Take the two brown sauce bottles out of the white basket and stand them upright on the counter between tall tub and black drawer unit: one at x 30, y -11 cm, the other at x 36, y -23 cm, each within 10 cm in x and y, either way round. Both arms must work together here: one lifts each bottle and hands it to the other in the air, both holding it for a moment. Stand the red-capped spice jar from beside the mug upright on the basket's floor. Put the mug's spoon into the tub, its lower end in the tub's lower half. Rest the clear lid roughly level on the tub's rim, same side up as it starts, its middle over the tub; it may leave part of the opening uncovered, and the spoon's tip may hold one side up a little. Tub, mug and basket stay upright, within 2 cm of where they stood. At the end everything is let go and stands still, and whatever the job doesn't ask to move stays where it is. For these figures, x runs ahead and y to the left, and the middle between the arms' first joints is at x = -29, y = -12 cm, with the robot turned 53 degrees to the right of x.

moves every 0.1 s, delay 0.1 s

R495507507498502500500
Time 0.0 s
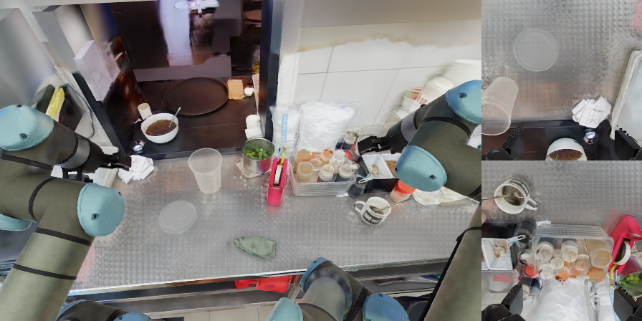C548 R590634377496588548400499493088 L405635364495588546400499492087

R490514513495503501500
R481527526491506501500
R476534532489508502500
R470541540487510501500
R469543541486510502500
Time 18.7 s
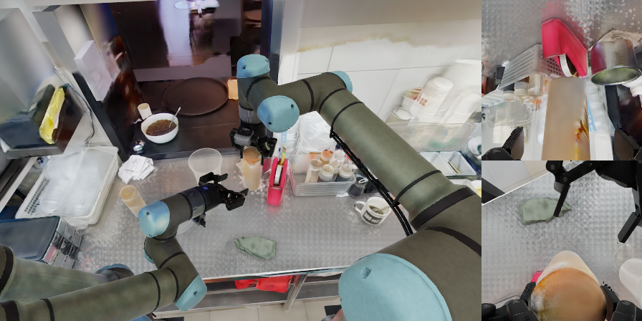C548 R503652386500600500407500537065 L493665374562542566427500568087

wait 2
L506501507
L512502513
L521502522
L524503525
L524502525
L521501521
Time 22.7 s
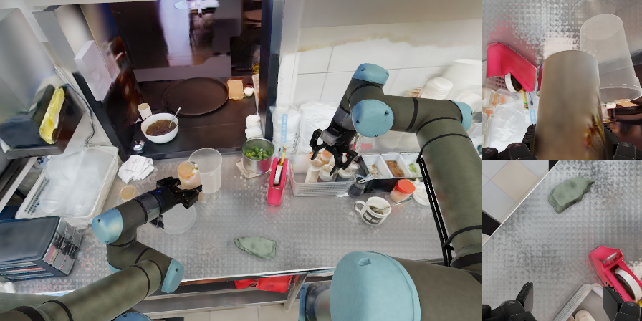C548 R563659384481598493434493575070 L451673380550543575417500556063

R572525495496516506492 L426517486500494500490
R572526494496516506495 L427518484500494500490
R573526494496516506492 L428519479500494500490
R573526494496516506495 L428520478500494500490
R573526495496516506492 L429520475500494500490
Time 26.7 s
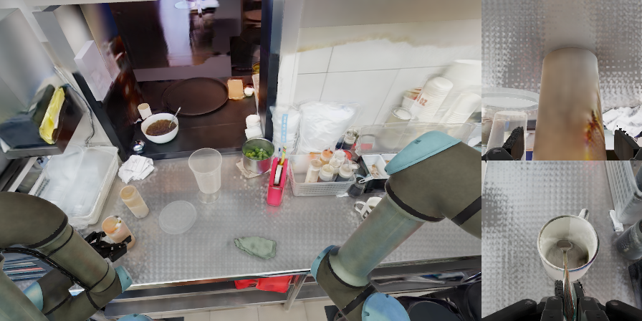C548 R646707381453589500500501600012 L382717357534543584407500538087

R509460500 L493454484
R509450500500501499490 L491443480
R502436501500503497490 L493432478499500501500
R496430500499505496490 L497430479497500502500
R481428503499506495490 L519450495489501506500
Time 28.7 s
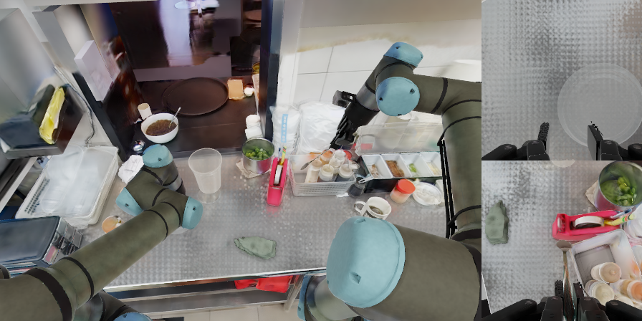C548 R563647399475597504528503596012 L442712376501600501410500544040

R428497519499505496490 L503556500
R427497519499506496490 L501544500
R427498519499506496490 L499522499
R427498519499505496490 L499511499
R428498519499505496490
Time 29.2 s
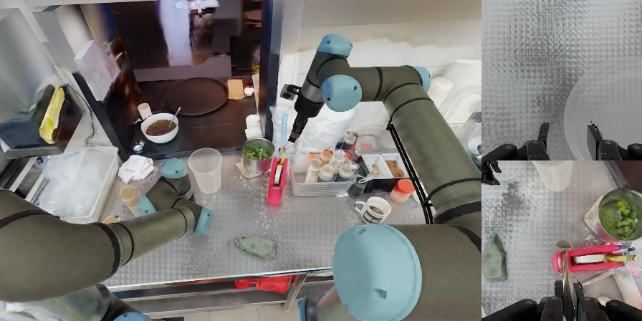C548 R530646406482598504536503593012 L442729376500600500410500544040

R427498519499505496490
R427499519499505496490
R427499519499505496490
R427499518499505496490
R427498518499506496490
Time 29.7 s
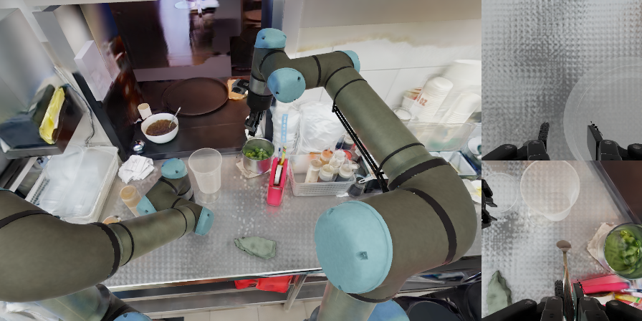C548 R497646413488599504544502590012 L442729376500600500410500544040

R427499518499505496490
R427499518499505496490
R431502517499505496490
R435505516499505497490
R458515510499503498490
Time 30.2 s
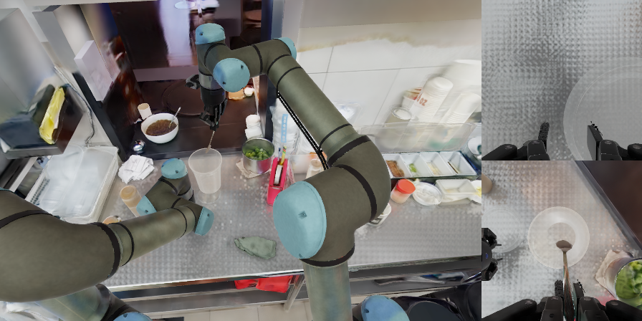C548 R465646420495600503551500586012 L442729376500600500410500544040

R478524505
R497519500
R498506500
R500496500
R500497500
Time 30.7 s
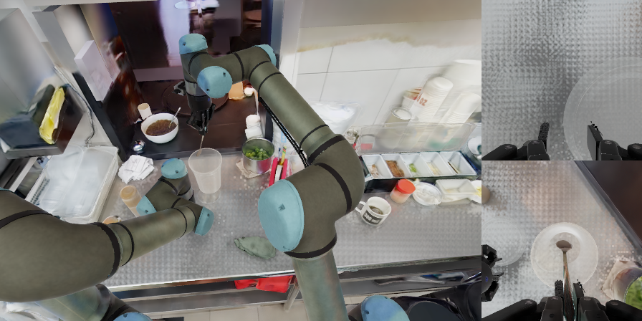C548 R460652421496600502552500586012 L442729376500600500410500544040

R500498500
hold
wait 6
R500511499 L500504500
R500522499 L500508500
R500542500 L500511500
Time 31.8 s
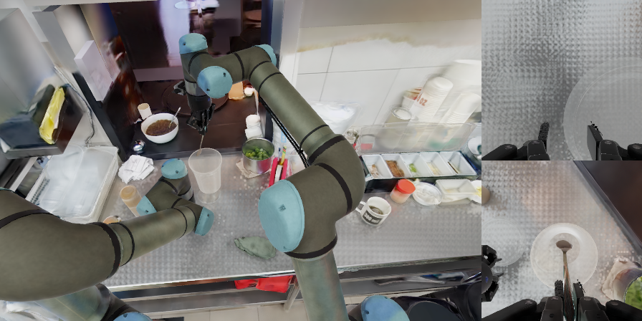C548 R460655421495600503552500586012 L442730375500600499410500544040

R500553500 L500511500
R501565500 L500511500
R501568500 L500511500
R500564500 L500507500501500500460
R500557500 L500504500501500500460
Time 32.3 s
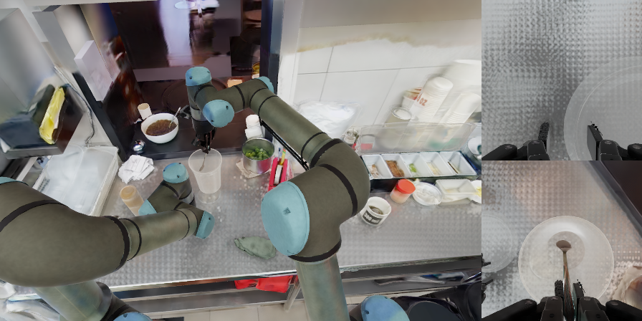C548 R460681421495600503552500586012 L442735375500600500410500544039

R500544500 L500500500500500500461
R500534500 L501499501500500499478
R500525501 L501499500500500499494
R501524500 L501500501501500500495
R501516500499500499518 L500500500500500500495
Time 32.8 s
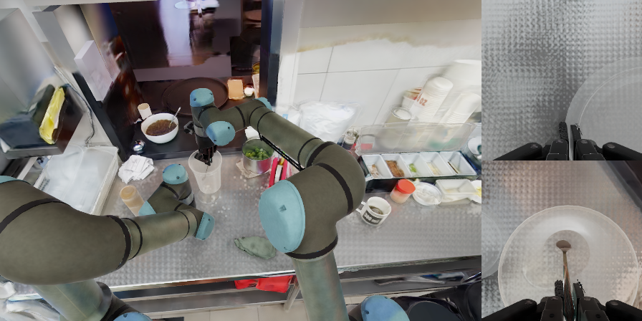C548 R460696421495600503552500586012 L442735375500600500410500544005

R501509500499500499518
R500503500500500500518
R500502500500500500510
R500502499
hold
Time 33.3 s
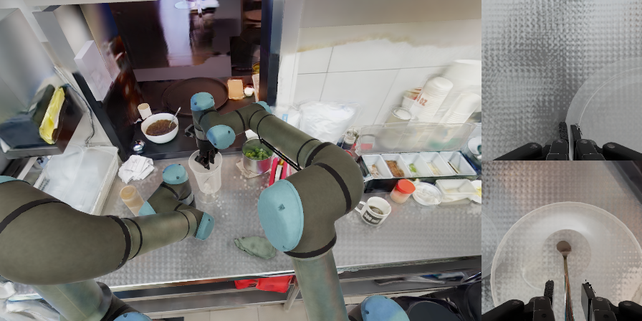C548 R460697421496600503552500586030 L442735375500600500410500544005

R500503499
R500502500
hold
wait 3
R500488500 L500490500
R500476500 L500480500
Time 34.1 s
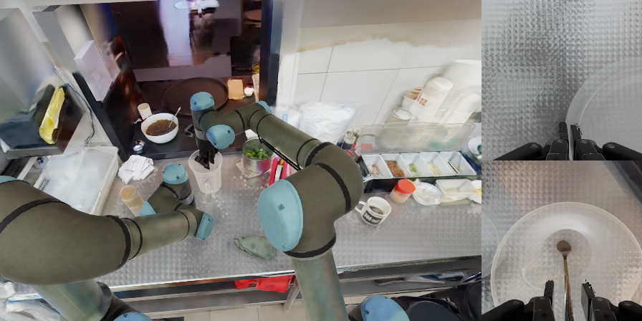C548 R460698421496600502552500586030 L442735375500600500410500544005

R503454500 L500463500
R506440500500498500500 L500454500
R530449497501490500505 L500445500
R553467494501482500505 L500443500
R572488491501477500510 L500442500
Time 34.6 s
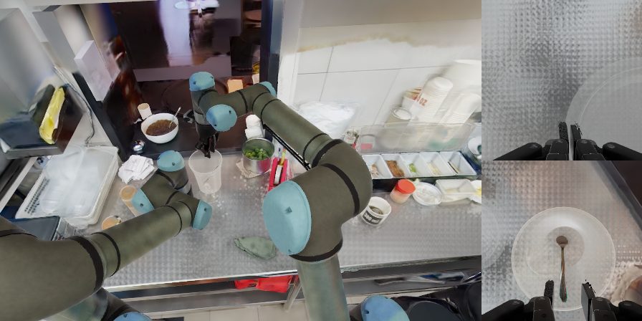C548 R466680420496600502546500589032 L442717375500600500410500544005

R573494492501476500505 L500442500
R574499491501476500510 L499442500
R574499491501476500505 L499442499
R574499491500476500510 L502443503
R574499492500476499505 L505445506
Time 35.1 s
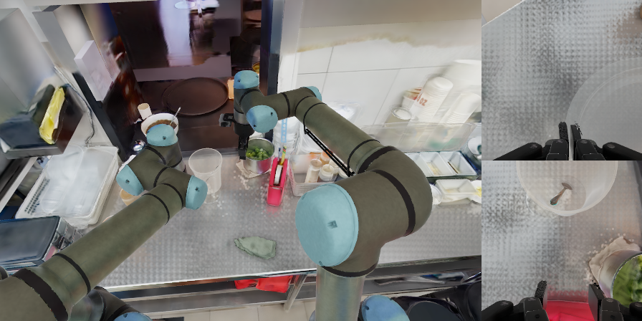C548 R499679417496600501510499600044 L442691375500600500410500544005

R574499492501475499510 L515460517
R574499491501476499505 L522473525
R575500491501475500509 L528491533
R575499491501476500505 L528497534
R575500491501475500509 L528503534
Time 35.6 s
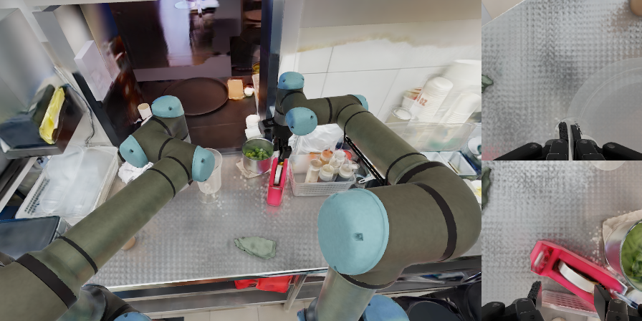C548 R532679415496600500472499596056 L450677385500600500410500544005

R574500491501476499506 L528503534
R574500491500476499510 L528503534
R574500491501476499506 L529503534
R574500491500476499510 L529502534
R575500491501475499505 L528503534
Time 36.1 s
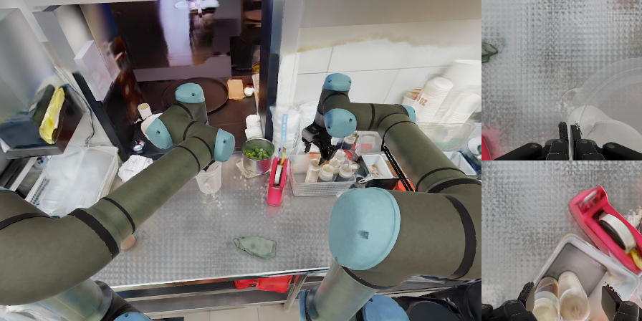C548 R566680412497600499438498578069 L462677401500600500410500544005

R575500491500476499509 L527505533
R575500490501476500505 L527508532
R574501491501476500509 L518516520
R574502490501475500506 L509522510
R573505491500475499508 L501518501
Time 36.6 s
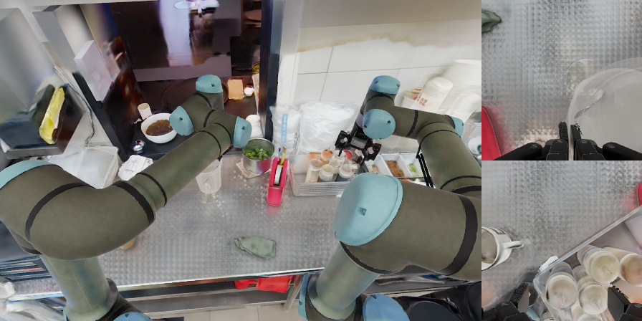C548 R602681409498600500411498546083 L473682415500600500410500544005

R574508491500475499500 L500509501
R573513492501475499505 L499502500
R573516492501475499500
R571521492501476499500
R570524491500476499500
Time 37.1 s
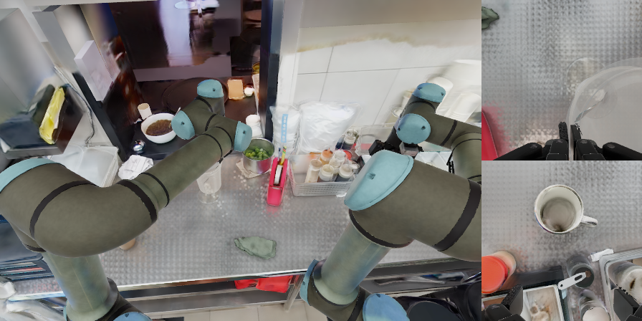C548 R635687407499600500400499508088 L473684415500600500410500544005

R569529491500476499500
R567531492500476499500
R549543494500483500500
R533552497500489500500
R512550499500496500500
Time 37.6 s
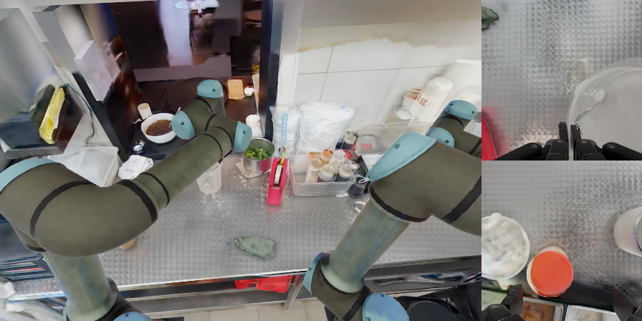C548 R660704405500600500402500478088 L473684415500600500410500544005

R506538499
R500519499
R500508499
hold
hold
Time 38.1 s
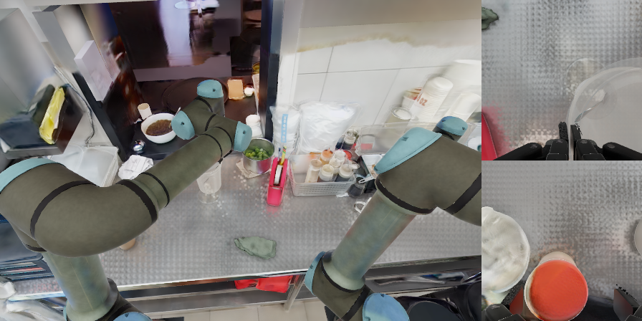C548 R662714405500600500403500476088 L473684415500600500410500544005

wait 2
R506506501 L501503500
R511513503 L501506500
R510519503 L501509500
R505519502 L501509500
R501512500500500500460 L501508500
R500506500500500500460 L501508500
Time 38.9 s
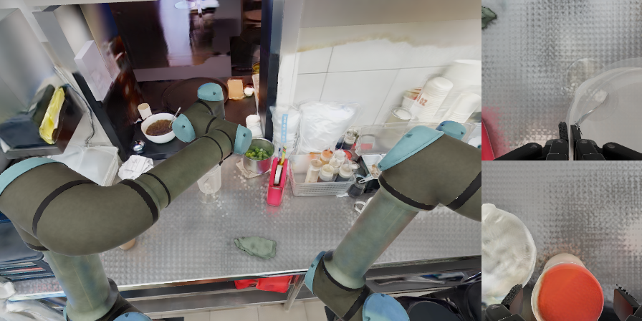C548 R664720406500600500403500477088 L473688415500600500410500544005

R500501500500500500460 L501505500500500500521
R500500500500500500460 L501502500500500500521
R500501500500500500460 L501499500500500500521
R500501500500500500460 L501499500500500500509
R500501500500500500460
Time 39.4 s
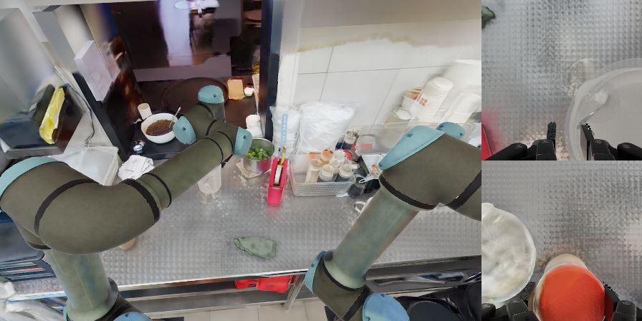C548 R664720406500600500403500477065 L473689415500600500410500544026

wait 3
R500490499 L500489500
R500479499 L500478500
R500459500500497500490 L498465497503499499505
R501448501501495500490 L495461493505497498505
R501434501501493500490 L488461482510494496520
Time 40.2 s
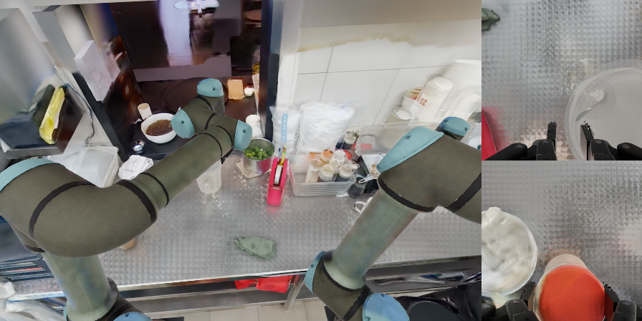C548 R664710405500600499404500474065 L472679414501600502410500543031

R501429501500493500490 L483465475514492495516
R498423502500492499490 L480467469517490493531
R494425502500491499490 L480467469518489493518
R477432507501490500490 L480468468517489493531
R463440512501489500490 L479468468518490494518
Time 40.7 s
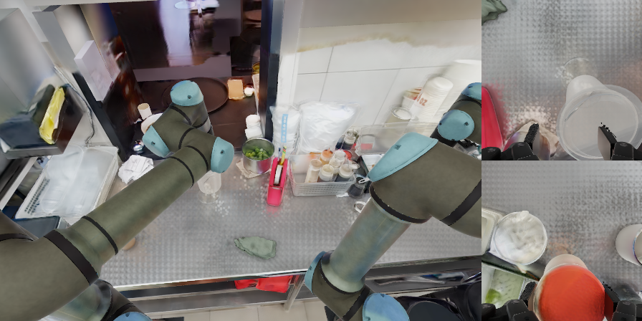C548 R662678406500600499408499462065 L465664401507596527404499529063

R444460518501489500490 L482473473515491494524
R437475520500490499490 L485478478512493495511
R430490521500491500490 L493488488506496497509
R430494520500492500490 L497495495503499499500
R429497520501492500490
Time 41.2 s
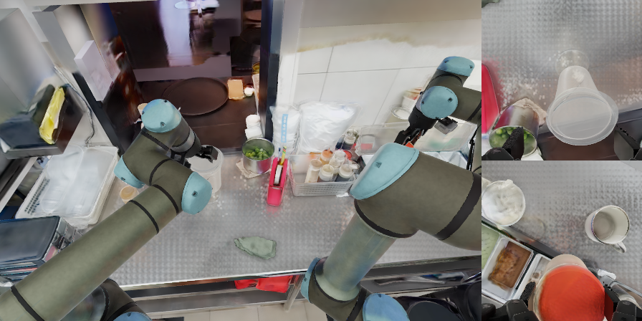C548 R634668413499600500415499448065 L460656393509590543402500520087

R428497521500492499490
R428497522500492499490
R429497521500492500490
R430498521501492500490
R430498521501492500490
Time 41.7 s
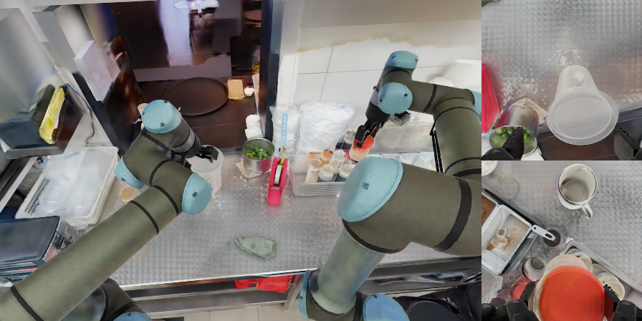C548 R602667421500600499422499438065 L460656393509590543402500520087

R429498522500492500490
R429498522500492500490
R429498522500492500490
R429498521501492500490
R441511518500493500490
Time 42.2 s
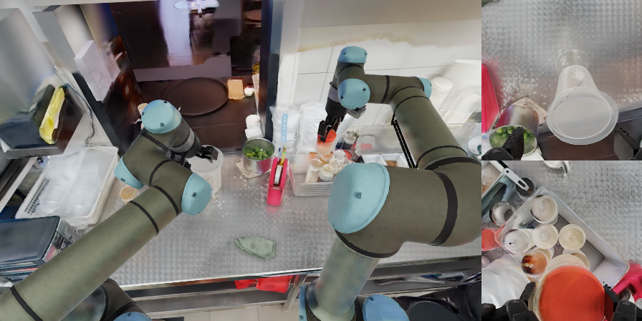C548 R569667430500600500430500428065 L460656393509590543402500520087

R452524514500495500490
R475533508
R489531503
R500519500
R500508501
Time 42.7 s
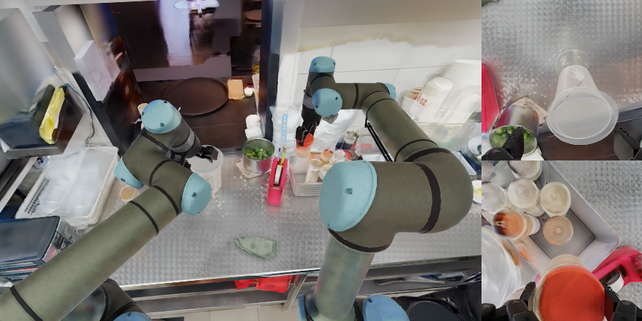C548 R557677432500600500433500425065 L460656393509590543402500520087

hold
hold
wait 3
R500511500
R500524500
R500540500
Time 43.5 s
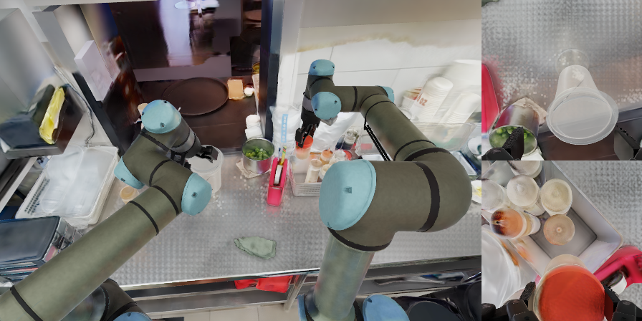C548 R557682433500600500433500425065 L460656393509590543402500520087

R500545500
R500548499
R500547499
R501542499
R501539498
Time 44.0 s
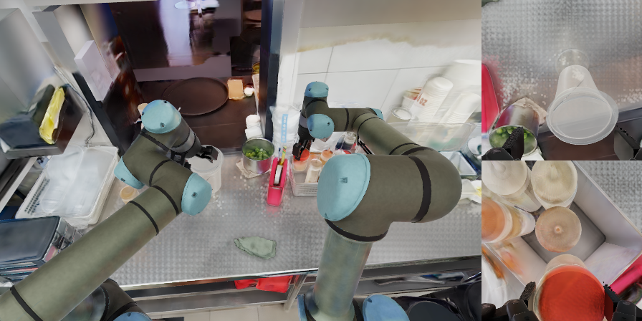C548 R557702433500600500433500426065 L460656393509590543402500520087

R502534497
R502533497
R502526498
R502520498
R501515499
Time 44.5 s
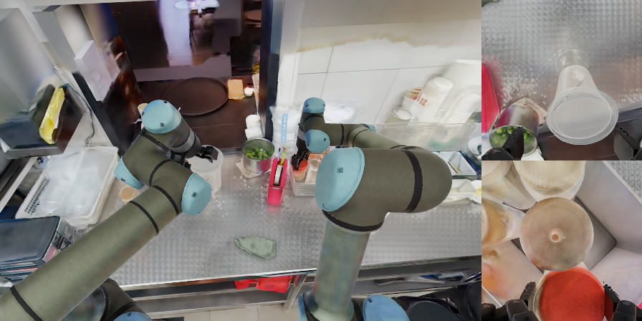C548 R558714432500600500433500426065 L460656393509590543402500520087

R501514498
R501510499500499500514
R501505499500499500511
R500501500500500500511
R500501499500500500507
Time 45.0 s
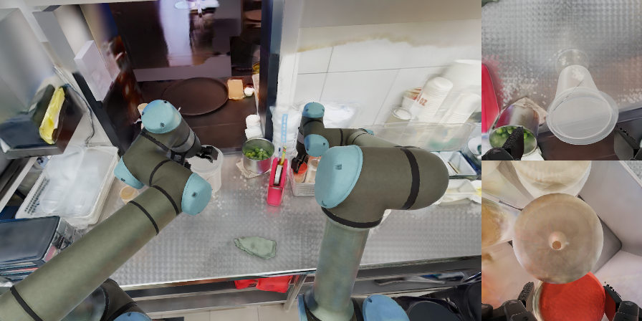C548 R558718432500600500434500425073 L460656393509590543402500520087

hold
hold
hold
hold
R500488500
R500477500
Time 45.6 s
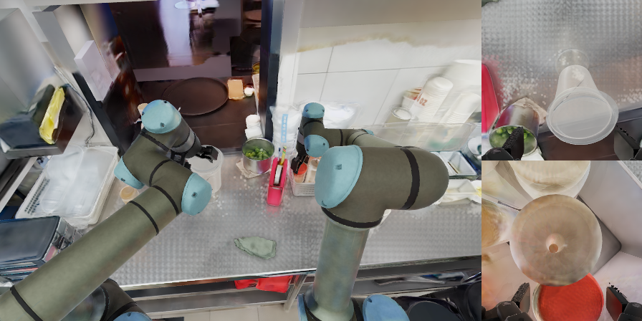C548 R558718432500600500434500425076 L460656393509590543402500520087

R500463500
R500460500
R500448500500500500505
R500441501500500500505
R500435501500500500510
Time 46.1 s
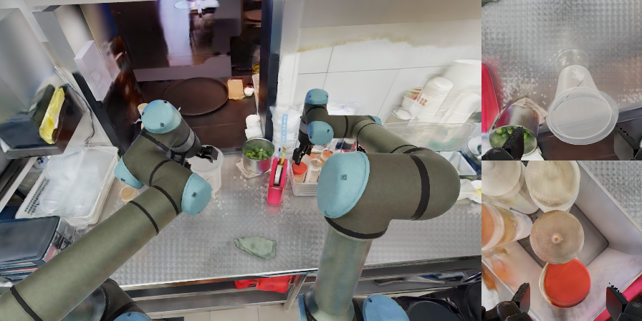C548 R558698432500600500434500425080 L460656393509590543402500520087

R500437500500500500506
R500448500500500500507
R500460500
R500480500
R500491500
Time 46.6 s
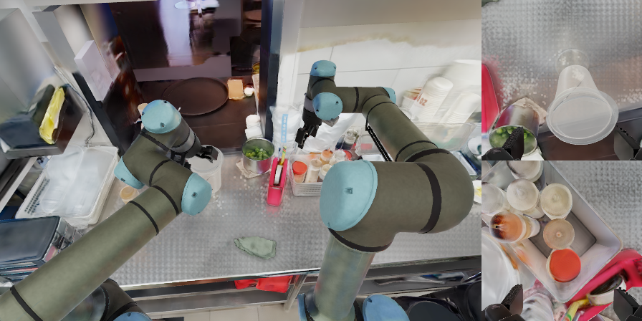C548 R558677432500600499434500425088 L460656393509590543402500520087

hold
hold
hold
hold
hold
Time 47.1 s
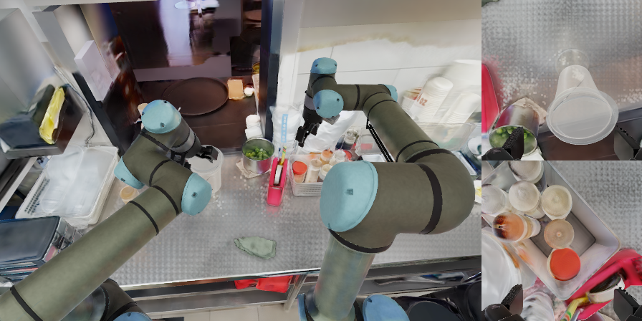C548 R558677432500600500434500425088 L460656393509590543402500520087

hold
hold
hold
hold
hold
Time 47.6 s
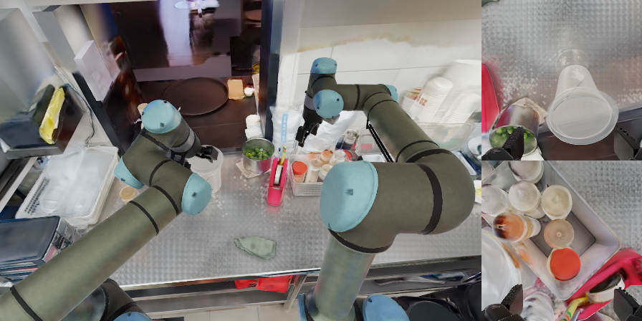C548 R558677432500600500434500425088 L460656393509590543402500520087

hold
hold
hold
hold
hold
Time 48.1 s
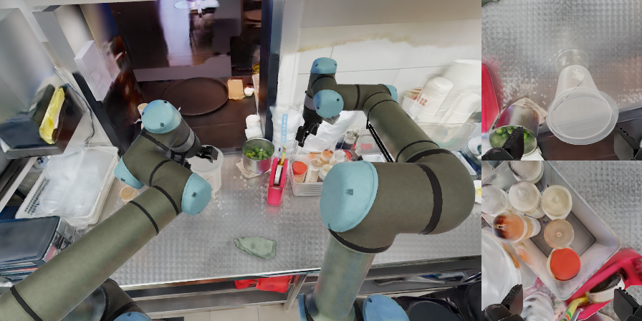C548 R558677432500600500434500425088 L460656393509590543402500520087

done
